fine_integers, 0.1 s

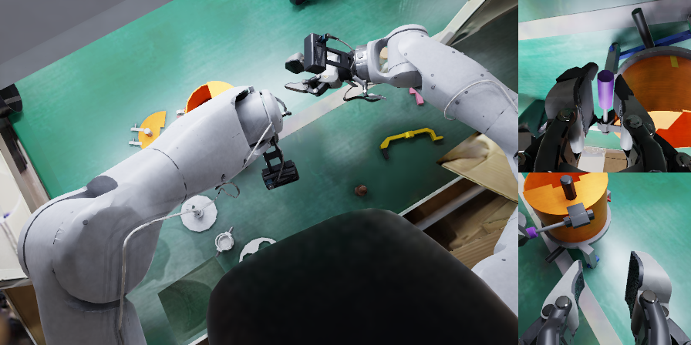R 513 -181 227, 36 83 -43, 92 -40 0, 40. L 424 -78 192, 14 -16 -98, 5 99 -16, 13. Camera 192 19 1037, 18 -7 -98, -37 -93 0
51306,-18077,22707,-18845,-12297,-11927,3951,42364,-7793,19151,634,29904,-2398,1306

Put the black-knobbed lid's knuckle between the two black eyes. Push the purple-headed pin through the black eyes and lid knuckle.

51305,-18072,22707,-18851,-12290,-11924,4014,42808,-7815,19085,573,29950,-2502,0
